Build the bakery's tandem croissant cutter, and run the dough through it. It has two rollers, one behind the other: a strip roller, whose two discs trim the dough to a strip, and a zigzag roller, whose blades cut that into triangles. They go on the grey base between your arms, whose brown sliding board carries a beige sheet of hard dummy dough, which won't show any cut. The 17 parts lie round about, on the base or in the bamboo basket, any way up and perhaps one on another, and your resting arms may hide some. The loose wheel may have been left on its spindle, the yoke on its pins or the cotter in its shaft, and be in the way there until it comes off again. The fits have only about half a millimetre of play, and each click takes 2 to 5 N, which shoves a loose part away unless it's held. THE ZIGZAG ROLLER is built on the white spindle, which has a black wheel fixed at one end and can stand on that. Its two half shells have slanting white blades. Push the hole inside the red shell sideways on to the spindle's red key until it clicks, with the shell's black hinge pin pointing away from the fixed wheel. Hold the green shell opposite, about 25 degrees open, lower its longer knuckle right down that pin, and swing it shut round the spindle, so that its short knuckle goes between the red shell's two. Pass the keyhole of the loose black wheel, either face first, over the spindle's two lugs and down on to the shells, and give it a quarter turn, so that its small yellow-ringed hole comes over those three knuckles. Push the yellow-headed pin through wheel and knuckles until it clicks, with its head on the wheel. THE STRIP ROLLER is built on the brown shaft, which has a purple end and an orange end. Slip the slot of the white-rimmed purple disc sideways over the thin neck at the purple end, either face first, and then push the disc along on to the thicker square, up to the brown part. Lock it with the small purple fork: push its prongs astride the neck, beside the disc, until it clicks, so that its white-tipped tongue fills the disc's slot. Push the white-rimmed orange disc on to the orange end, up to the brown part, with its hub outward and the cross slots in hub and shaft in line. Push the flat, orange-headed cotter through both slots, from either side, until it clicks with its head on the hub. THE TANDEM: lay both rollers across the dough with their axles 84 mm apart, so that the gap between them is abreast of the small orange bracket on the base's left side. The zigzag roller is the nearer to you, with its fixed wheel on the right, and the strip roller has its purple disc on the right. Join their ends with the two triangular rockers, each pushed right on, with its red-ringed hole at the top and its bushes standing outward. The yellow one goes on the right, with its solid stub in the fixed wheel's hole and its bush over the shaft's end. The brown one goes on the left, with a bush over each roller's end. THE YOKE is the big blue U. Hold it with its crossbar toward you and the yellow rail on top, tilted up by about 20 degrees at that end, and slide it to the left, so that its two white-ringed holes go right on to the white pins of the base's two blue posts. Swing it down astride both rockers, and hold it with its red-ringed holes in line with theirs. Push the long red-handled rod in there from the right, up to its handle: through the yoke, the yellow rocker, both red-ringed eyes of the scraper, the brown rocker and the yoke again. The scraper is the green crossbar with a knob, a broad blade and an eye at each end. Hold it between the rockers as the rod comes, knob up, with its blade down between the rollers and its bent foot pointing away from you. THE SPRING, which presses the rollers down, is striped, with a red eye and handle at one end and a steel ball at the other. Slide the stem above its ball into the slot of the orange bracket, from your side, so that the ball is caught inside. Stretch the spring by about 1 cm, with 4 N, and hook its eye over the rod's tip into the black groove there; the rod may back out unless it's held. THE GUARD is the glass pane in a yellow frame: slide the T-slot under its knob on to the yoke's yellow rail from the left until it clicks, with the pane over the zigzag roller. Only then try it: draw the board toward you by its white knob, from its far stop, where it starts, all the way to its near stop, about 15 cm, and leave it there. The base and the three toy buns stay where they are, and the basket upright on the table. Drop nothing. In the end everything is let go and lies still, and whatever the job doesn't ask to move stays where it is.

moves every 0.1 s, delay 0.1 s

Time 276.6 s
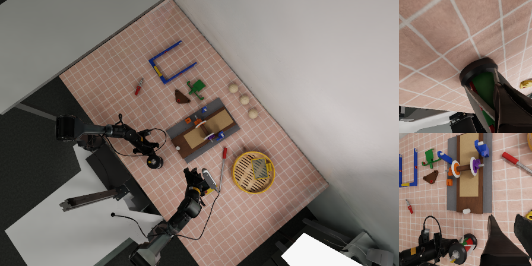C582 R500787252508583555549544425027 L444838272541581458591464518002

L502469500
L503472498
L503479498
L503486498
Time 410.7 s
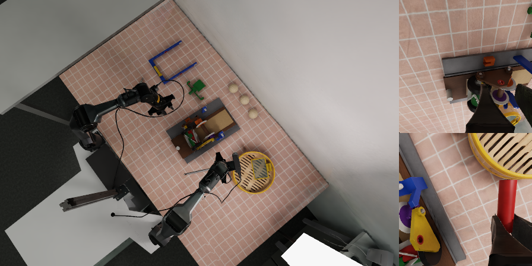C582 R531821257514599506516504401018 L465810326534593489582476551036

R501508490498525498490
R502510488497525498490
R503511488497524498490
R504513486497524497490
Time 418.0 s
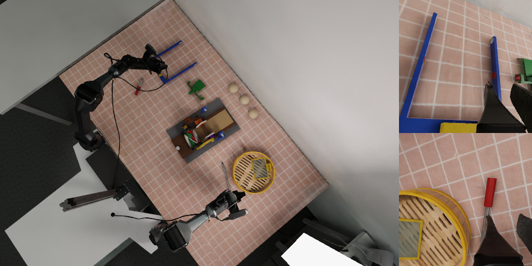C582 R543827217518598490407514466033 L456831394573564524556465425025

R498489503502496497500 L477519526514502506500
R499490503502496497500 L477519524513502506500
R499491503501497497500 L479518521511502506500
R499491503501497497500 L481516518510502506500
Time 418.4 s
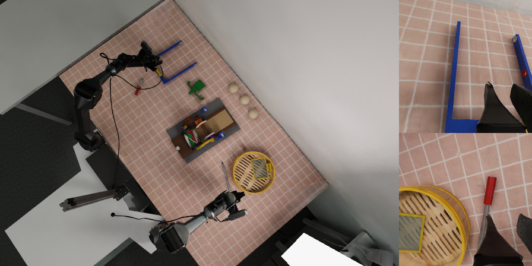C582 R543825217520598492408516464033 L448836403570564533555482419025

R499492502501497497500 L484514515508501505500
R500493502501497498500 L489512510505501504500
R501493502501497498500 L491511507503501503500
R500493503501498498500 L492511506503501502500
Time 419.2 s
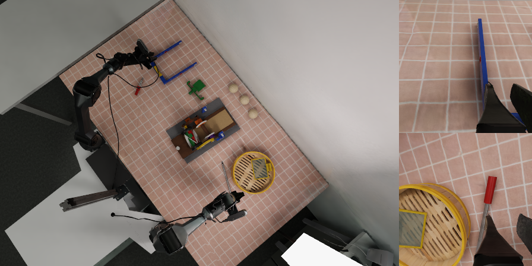C582 R542824217522597494409518462033 L440840410565564541555498417025

R500494503501498498500 L495509503502500502500
R500494503500498498500 L497508502
R500495502 L498508500
R500495502 L499507499
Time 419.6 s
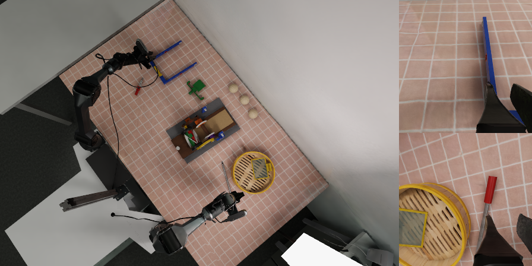C582 R542823217522597494409518462033 L439840412564563543555501417025

R500496501 L500507499
R501497501 L500506499
L500506499
L500505499
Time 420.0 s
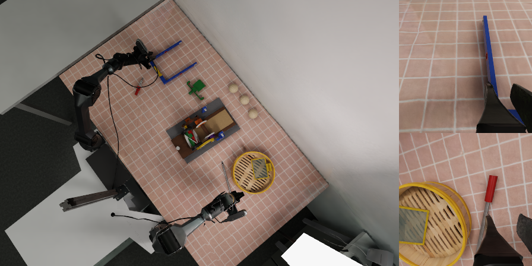C582 R542822217523597495410519462033 L439841412564564543555501417025

L501503499
hold
hold
hold
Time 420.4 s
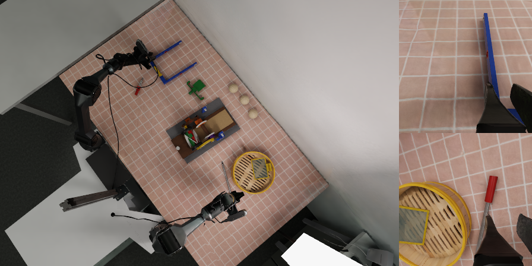C582 R542822217523597494410519461033 L438842412564564543555501417025

hold
L506505503499501500500
L510509507
L512508508
L512505507
L512502506
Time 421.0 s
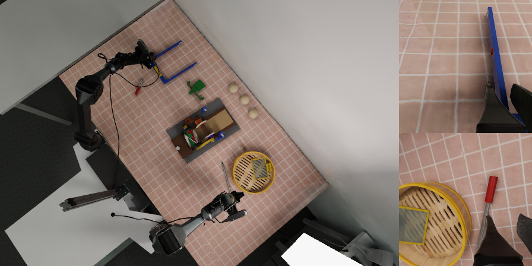C582 R542822217524597494410520461033 L439846414563565542556499417025

L512501506
L510501506
L509500505
L508500505
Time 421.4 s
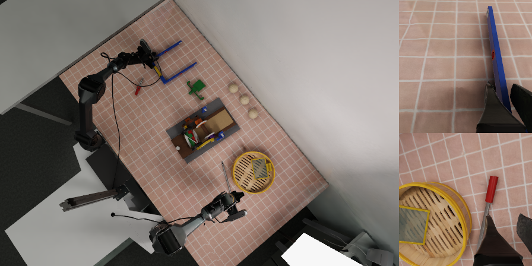C582 R542822217524597494410520461033 L442848415564565541555499417025

L509500505
L508499505
L506498504
L504496503
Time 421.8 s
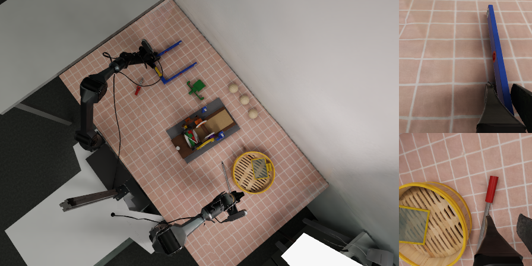C582 R542822217524597494410520461033 L444850415564565541555498417025

L503495503
L503495503
L503495503
L503496503
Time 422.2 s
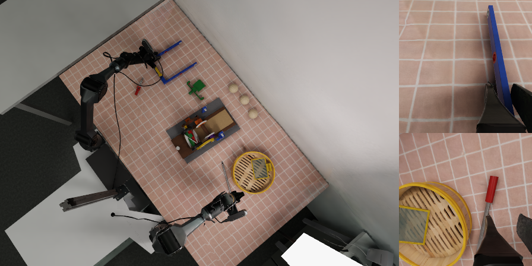C582 R542822217524597494410520461033 L444849416564565541555499417025

L502498501
hold
hold
hold
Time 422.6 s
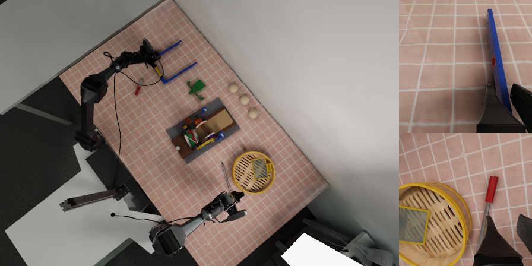C582 R542822217524597494410520461033 L445849416564565542555500416025

hold
L500500500500500500476
L500500500500500500476
L500500500500500500490
L500500500500500500493
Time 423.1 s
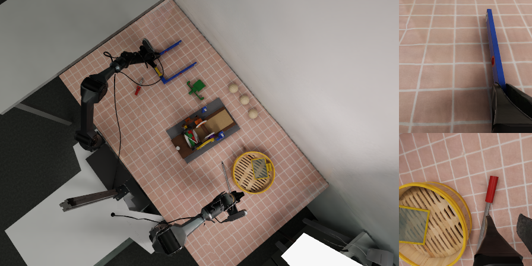C582 R542822217524597494410520461033 L445849416564565542555500416008

L500500500500500500493
L500500500500500500493
L499494500
L500488500
L500479500
L499470500
L501473501
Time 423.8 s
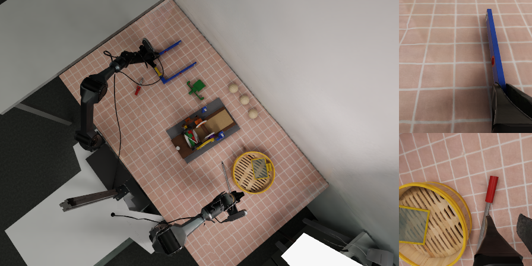C582 R542822217524597494410520461033 L444848416563566541555500416008

L502477501
L503483500
L503486499
L503486499
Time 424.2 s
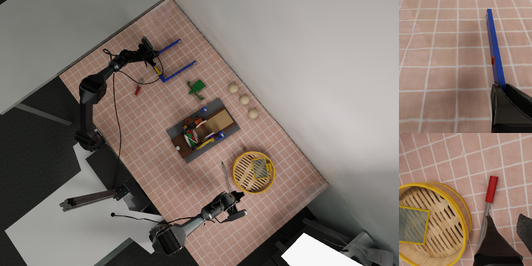C582 R542822217524597494410520461033 L444845417562566542555501417008

L503486499
L502488500
L501492500
L500496500
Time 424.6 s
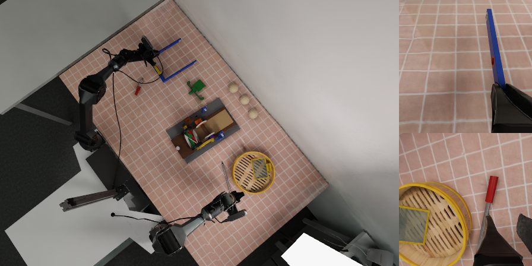C582 R542822217524597494410520461033 L445842416563565542555500416008

hold
hold
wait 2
R501497508503495501500 L510499491498502500493
R501495516505491501500 L519497482496504500493
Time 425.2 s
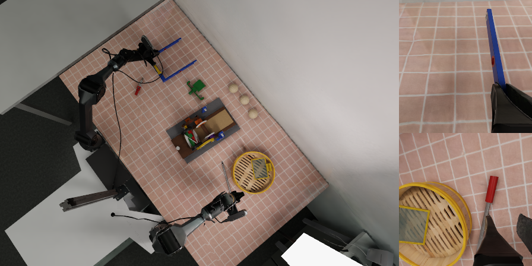C582 R543822217524597494410520460033 L445841416564565542555500416008

R501494523507487502500 L528494473495506500493
R500495525507486503500 L534492468495507500493
R499496526507486503500 L535491467495507500493
R498499518505491503500 L523494478497505500493
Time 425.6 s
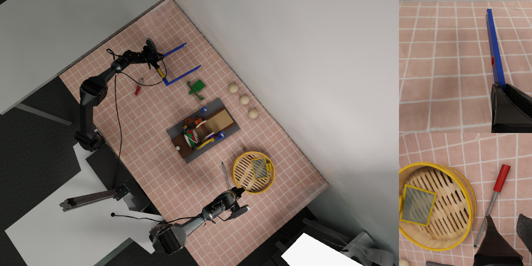C582 R544819224524597504416522450033 L453839408566567534550495414008

R497499517505491503500 L521493478498504501493
R497499518505490503500 L523491475498504501493
R497498522506488503500 L526489471497505501493
R497500516505491503500 L521492476497504501493
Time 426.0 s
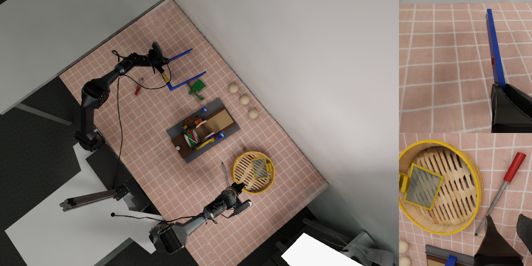C582 R544818229522597512423525442033 L461837401567568529546492412008

R496500517505490503500 L521491475497504501493
R495500518505489503500 L522489474498504501493
R495499521506487503500 L525487470498504502493
R495500516505491503500 L519490477499504501493
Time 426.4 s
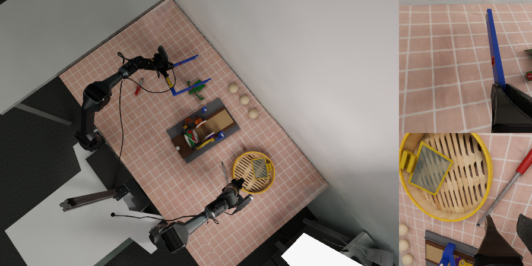C582 R544817235519596520430527434033 L468833392568570523542488410008

R495500516505491503500 L519489475499504501493
R494501518505489503500 L519488473498503501493
R494500520506487503500 L522485470498503502493
R494501515505490503500 L517487476499503501493
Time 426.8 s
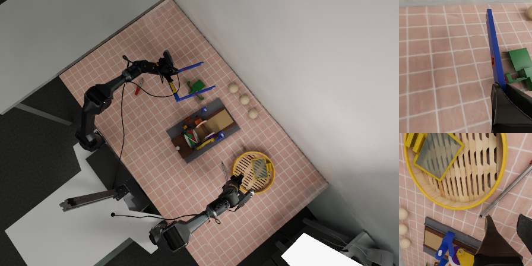C582 R543816240515595526438530428033 L474830383568572517538486409008

R494501516505490503500 L516487475500502501493
R494501518506489502500 L516486473500502502493
R493501520507488502500 L519484468499502502493
R494501515505491502500 L515488475
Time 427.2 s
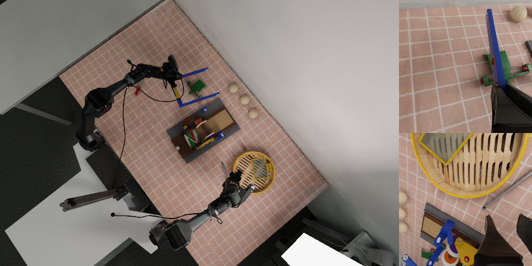C582 R542816245510594533447533422033 L480825374567573514536485408008

R495501516505491502500 L514487475500501501493
R494501517506489502500 L514485472500501501493
R493501520507487502500 L516483468500501502493
R493501515506490502500 L513486475
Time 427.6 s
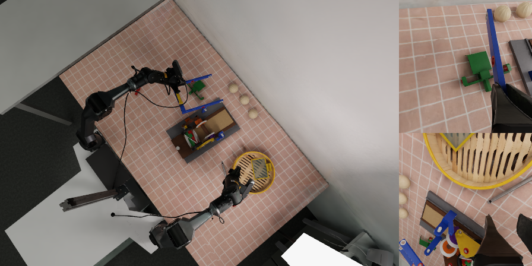C582 R541816250506592539456538418033 L484821364565575511534484407008

R493501515506491502500 L512486474
R493502517507490502500 L512485471501500501493
R492503519508487502500 L513483466501499502493
R493502515506490502500 L510487474
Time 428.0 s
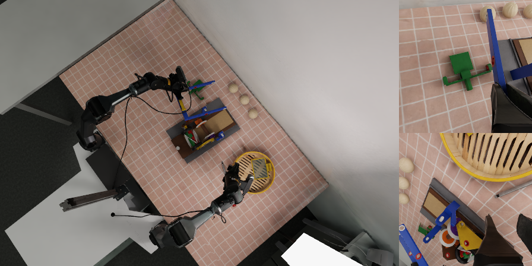C582 R540817254501589545466543416033 L488816354563577510534484407008

R493502515506490502500 L509487474501499501493
R493502516507490502500 L508487470501498501493
R492504519509488501500 L509485465501498502493
R493503514507491501500 L508488473
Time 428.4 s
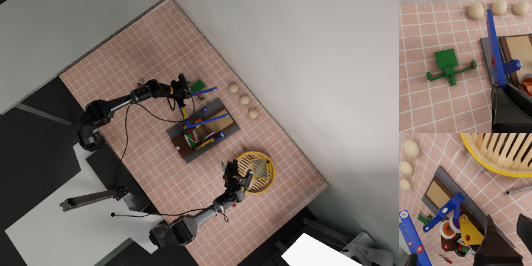C582 R539818259496586551475548416033 L490813344560579510536485408008

R493503515507491501500 L506490472502498501493
R492504516508490502500 L504491469502496502493
R491505518510488502500 L504491462502495502493
R493503514508491502500 L503494472502497502493
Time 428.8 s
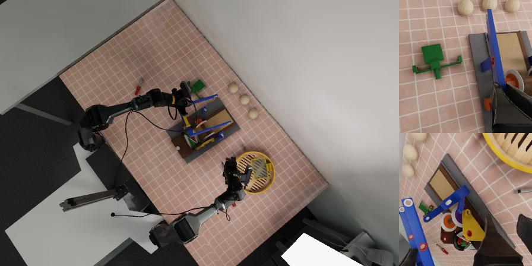C582 R537819263490582556485554417033 L491809333557581512539486409008

R493504514508491501500 L501499472502496502493
R492505516509491501500 L498502468503495503493
R492506517510489501500 L496504464504493504493
R494504513508492502500 L497505472503496503493
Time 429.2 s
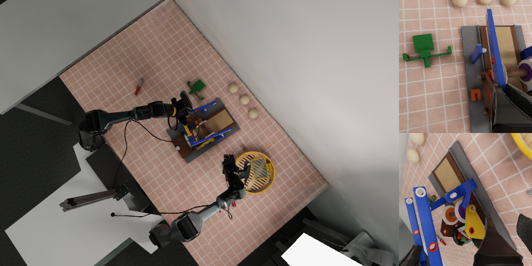C582 R536821268484578561494561421033 L491808322553583516545489411008

R494505512508493502500 L495510477503496504493
R493505513508493501500 L494513481504496504493
R493505513509493501500 L493513484504496504493
R494505511508494501500 L495512484504497503493
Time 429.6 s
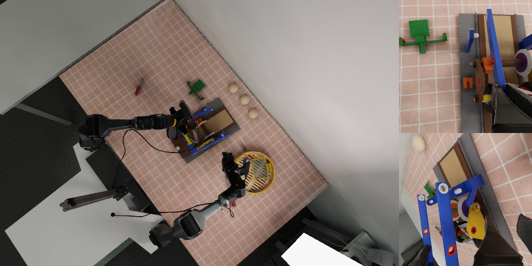C582 R534823271479573565501567426033 L488811313547586521550494414008

R494504509507495502500 L496510487503498502493
R494504507505496502500 L498507492503499501493
R494504506504497503500 L498507496
R494504506504497503500 L498508499
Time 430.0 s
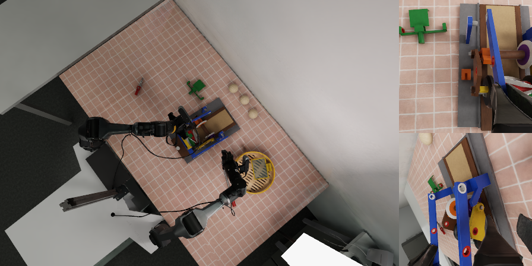C582 R534825274476569568505571430033 L486813309543587525554497416008

R494504506505497502500 L498509500503501500493
R494504506505496502500 L500509500
R494504506505496502500 L501508500503501499493
R494504505504497503500 L503506499502502498493
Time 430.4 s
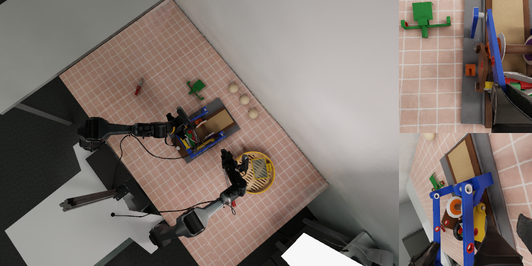C582 R533826275474567570508574433033 L484816309541587526555499417008

R495502504503498503500 L504503499502502498493
R496500503503499503500 L504502500502502498493
R496499503502500502500 L504501500502502498493
R497498502 L504501500502502498493
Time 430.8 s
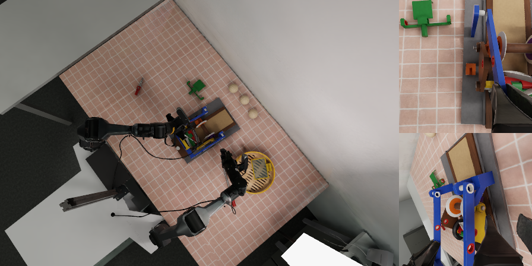C582 R533827276472565570509575434033 L484817309541587527555500417008

R497499502 L505501500502502498493
R497499501 L504501500
R497500500 L503500499
R498500500 L502501499
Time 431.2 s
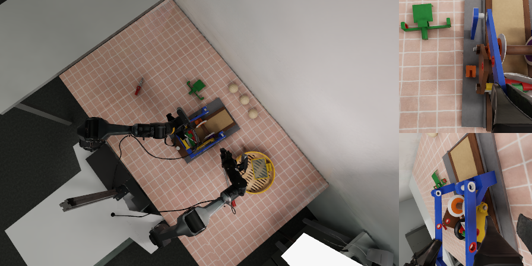C582 R532827276472564571508576435033 L484817309542586528554500416008

hold
hold
hold
hold
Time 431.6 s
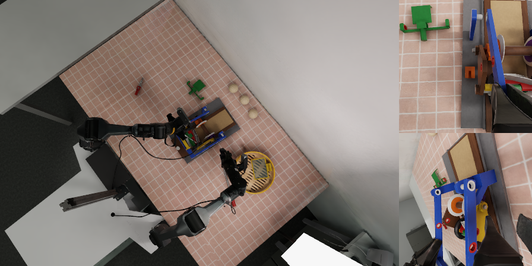C582 R532827276471564571507576435033 L485817309543586527554500416008

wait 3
L500502501
L499502501
L499501502
L498500503
L498499504
L498499506
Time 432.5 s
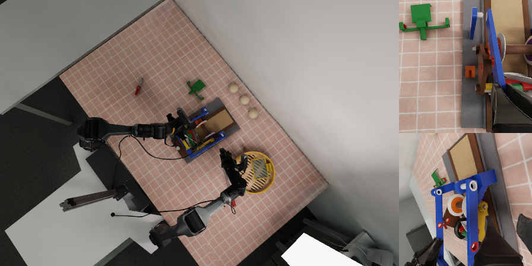C582 R532827276471564571507576435033 L484818309542586527554500416008

L497498507
L498497506
L499497505
L499497504
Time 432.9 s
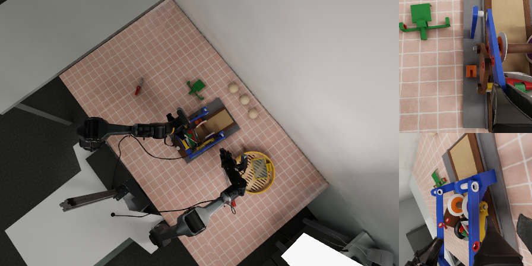C582 R532827276471564571507576435033 L484818310542586527553501415008

L499497503
L499497503
L499497503
L499497503
L499498502
hold
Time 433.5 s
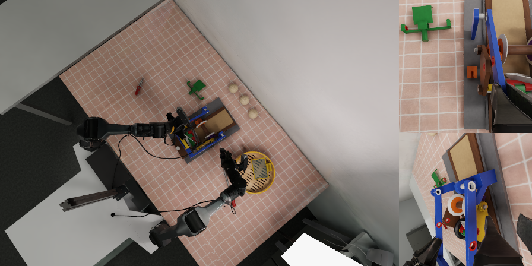C582 R532827276471564571507576435033 L484818310543586527553501415008

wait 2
L500500500
L501500499
hold
L502500500
L502500501
L503499501
L503499501
L502500501
L501501500
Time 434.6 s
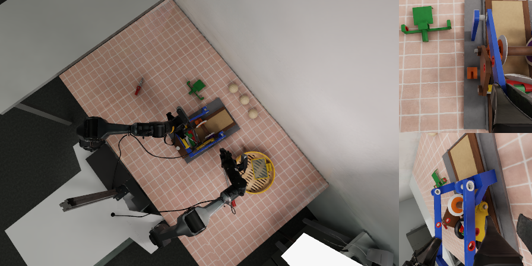C582 R532827276471564571507576435033 L484817311543586527553500415008

L500501500
L499501500500499501493
L498502500
L498502499
L498502499
L498502500
L498502500
L498502500
L498502500
L498501500
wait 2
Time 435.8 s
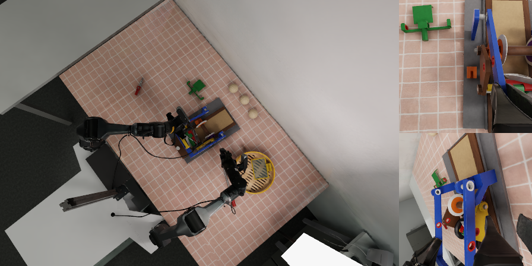C582 R532827276471564571507576435033 L484817310543586527554500416008

hold
hold
hold
L501501499
L502501497
